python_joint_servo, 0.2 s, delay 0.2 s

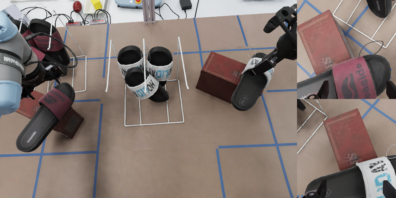R joints 69 -93 108 -111 -75 -59, 523 -357 253, 17 21 -96, 61 -79 -7, 89. L joints -83 -87 -110 -66 101 -31, 487 356 244, 9 21 -97, 63 -77 -11, 89. Camera 175 -19 797, 42 4 -91, -3 -100 -6
right.servo_j([1.209, -1.621, 1.888, -1.943, -1.308, -1.023])
right.gripper.move(0.089)
left.servo_j([-1.440, -1.513, -1.927, -1.154, 1.769, -0.544])
left.gripper.move(0.089)

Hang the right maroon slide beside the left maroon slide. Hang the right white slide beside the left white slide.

right.servo_j([1.176, -1.529, 1.765, -1.809, -1.326, -1.178])
left.servo_j([-1.491, -1.550, -1.878, -1.250, 1.824, -0.742])
